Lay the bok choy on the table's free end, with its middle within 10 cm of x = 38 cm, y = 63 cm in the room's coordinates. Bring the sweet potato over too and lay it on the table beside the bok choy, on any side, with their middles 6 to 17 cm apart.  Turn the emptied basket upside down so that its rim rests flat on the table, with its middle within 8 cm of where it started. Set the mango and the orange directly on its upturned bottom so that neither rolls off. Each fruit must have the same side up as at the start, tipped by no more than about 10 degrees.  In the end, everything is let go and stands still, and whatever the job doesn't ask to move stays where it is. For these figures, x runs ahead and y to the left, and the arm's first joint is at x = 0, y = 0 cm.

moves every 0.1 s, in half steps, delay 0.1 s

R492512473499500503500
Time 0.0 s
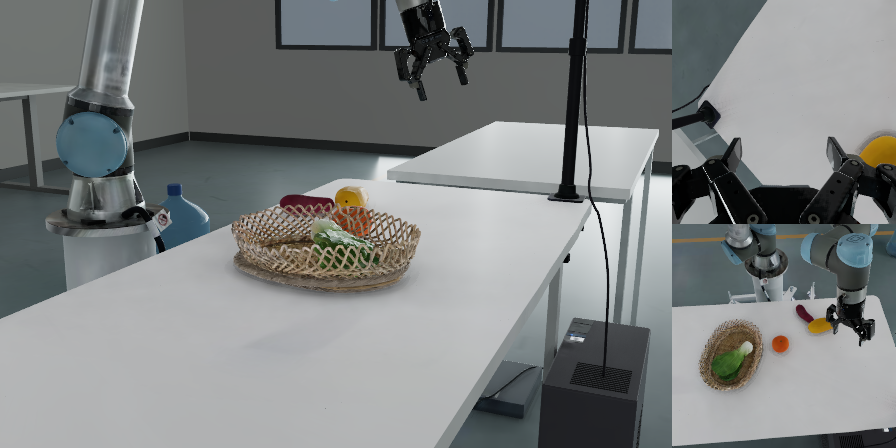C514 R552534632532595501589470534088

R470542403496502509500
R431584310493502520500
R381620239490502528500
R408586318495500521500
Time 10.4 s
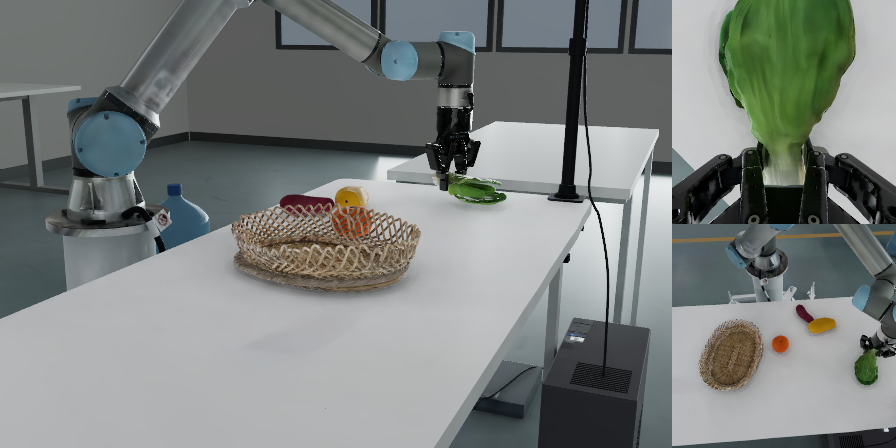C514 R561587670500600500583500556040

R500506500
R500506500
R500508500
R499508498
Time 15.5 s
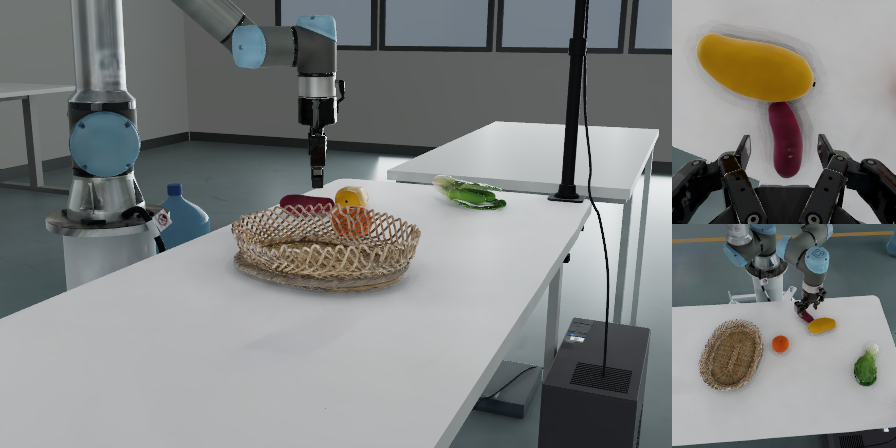C514 R488579636500600500494500600072

R482506492500494500500
R496502497
hold
hold
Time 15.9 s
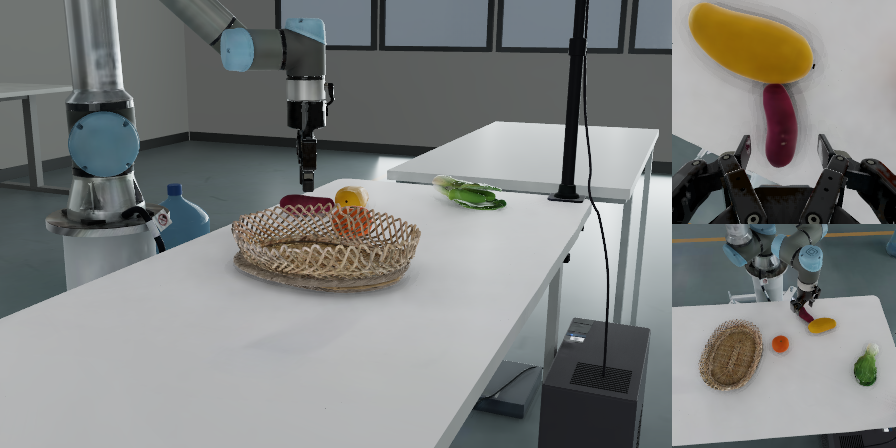C514 R485580635500600500489500599072

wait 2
R500510500
R500518500
R498522501
R498520501
R498518501
R500518500
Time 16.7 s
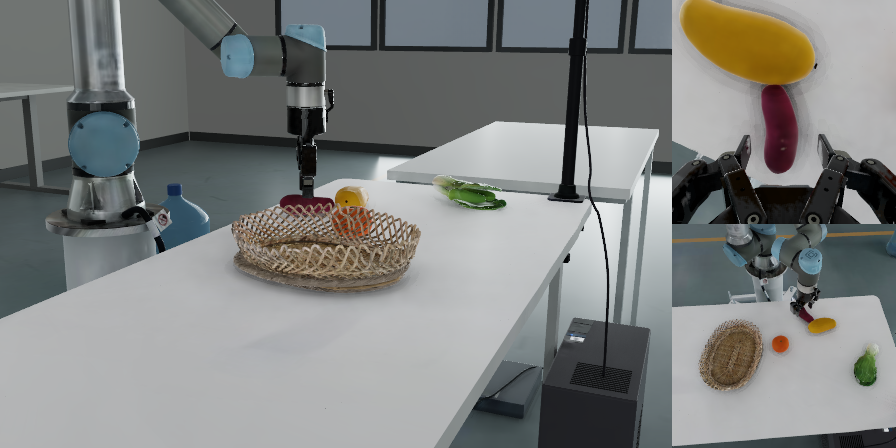C514 R485583635500600500489500599072

R498516501
R498514501
R498512501
R500512500
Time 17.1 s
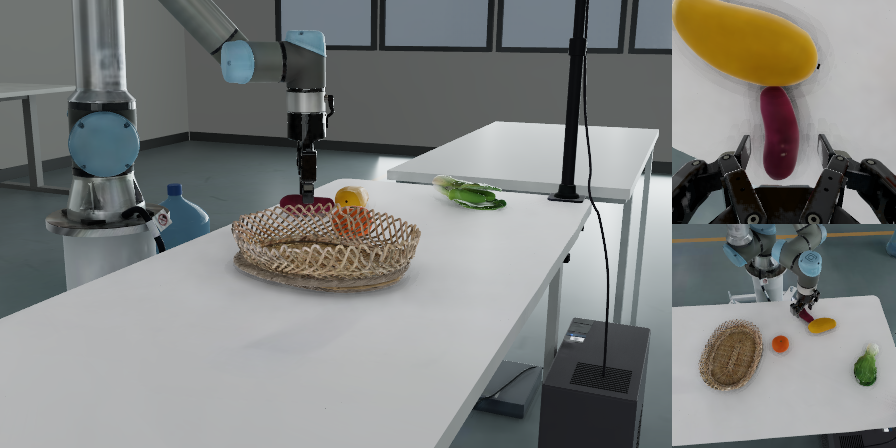C514 R484586635500600500489500599072

R500510500
R500510500
R497510499
R497510499
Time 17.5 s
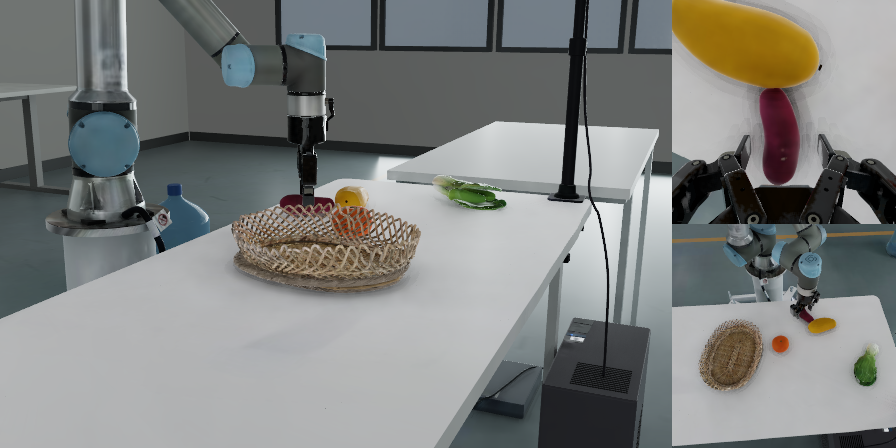C514 R485587635500600500489500599072

R497508499
R500506500
R500506500
R500508500
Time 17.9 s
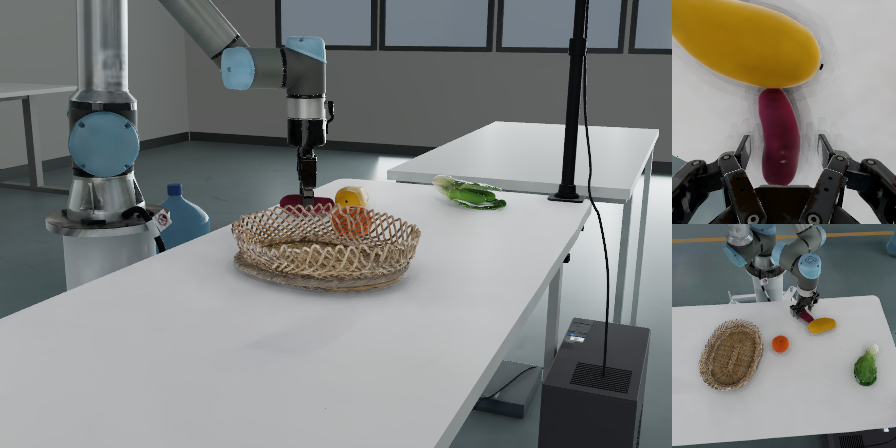C514 R485589635500600500489500599072

R500508500
R497508499
R497506499
R497506499
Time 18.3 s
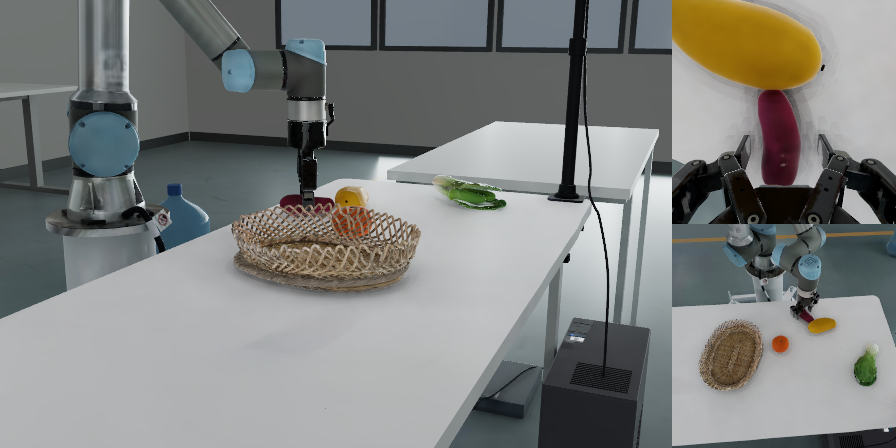C514 R485590635500600500489500599072

R500506500
R500508500
R500506500
hold
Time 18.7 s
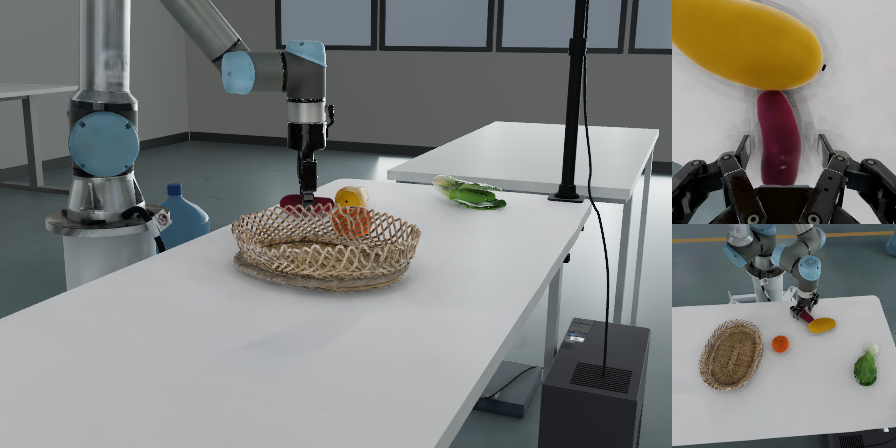C514 R485591635500600500489500599072

hold
hold
R500500500499500498460
R500500500499500498460
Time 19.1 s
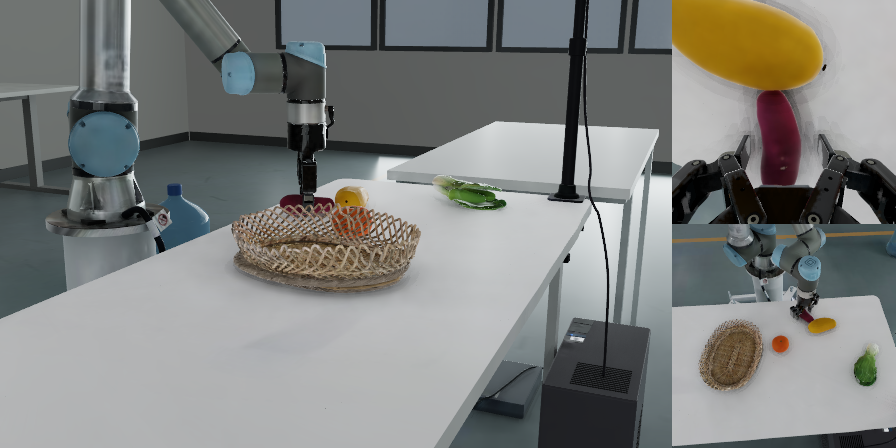C514 R485591635500600500489500599072

R500500500500500500460
R500500500500500500460
R500500500500500500460
R500500500500500500461
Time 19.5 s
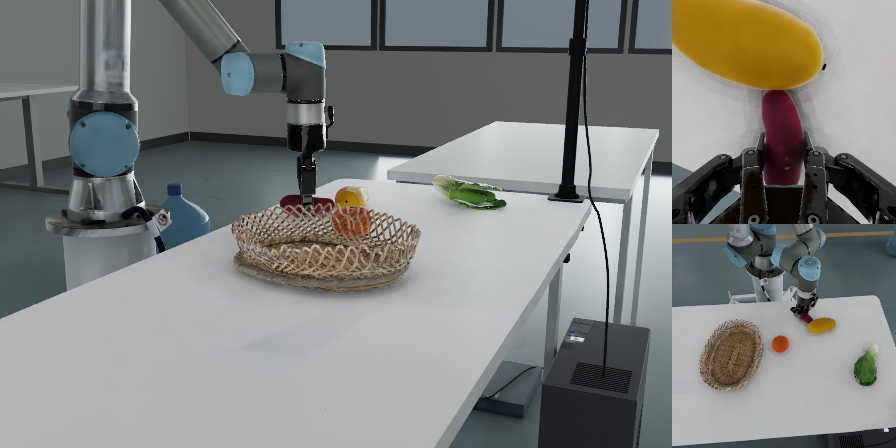C514 R484591635500600500489500599039

R500498500500500500461
R500498500500500500461
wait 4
R501478502
R500458500
R500424500
